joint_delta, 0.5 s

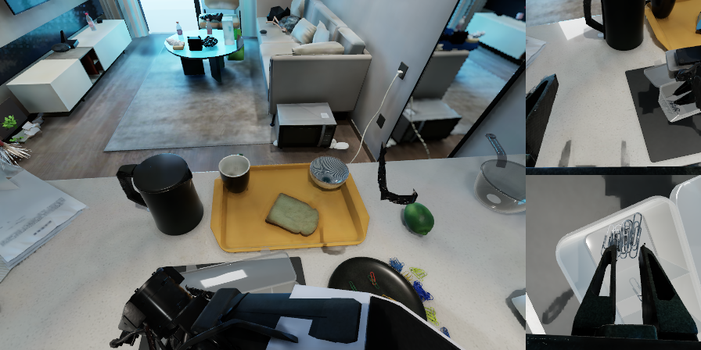R joints 64 152 -117 20 -11 -21, 248 183 61, 17 41 -90, 97 -23 7, 16. L joints 0 1 0 -4 -4 7, 148 322 285, 96 -7 -26, -10 -99 -8, 101. Camera 170 37 573, 68 -1 -74, 0 -100 0

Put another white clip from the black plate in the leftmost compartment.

R500462476595503462499 L499498500506500500500
